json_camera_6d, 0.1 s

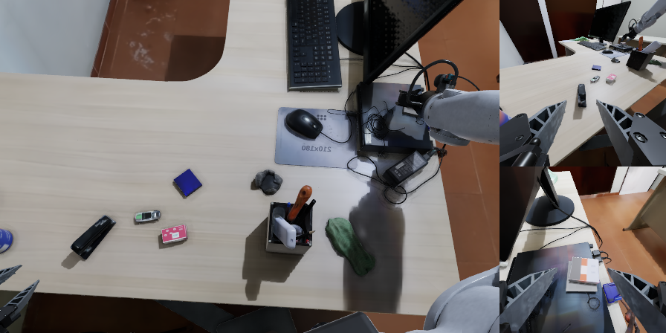R 440 -170 906, 18 -30 94, 96 24 -11, 82. L -435 217 679, 48 -48 73, 84 50 -22, 49. Camera 836, 0 -40 -92
{"right": {"position": [0.440, -0.170, 0.906], "rotation": [0.197, -0.923, -0.330, 0.964, 0.244, -0.108], "gripper": 0.082}, "left": {"position": [-0.435, 0.217, 0.679], "rotation": [0.260, -0.717, -0.646, 0.837, 0.501, -0.219], "gripper": 0.049}}

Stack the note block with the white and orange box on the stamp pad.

{"right": {"position": [0.441, -0.169, 0.920], "rotation": [0.190, -0.925, -0.329, 0.965, 0.237, -0.110], "gripper": 0.082}, "left": {"position": [-0.434, 0.217, 0.679], "rotation": [0.261, -0.716, -0.648, 0.837, 0.502, -0.218], "gripper": 0.050}}
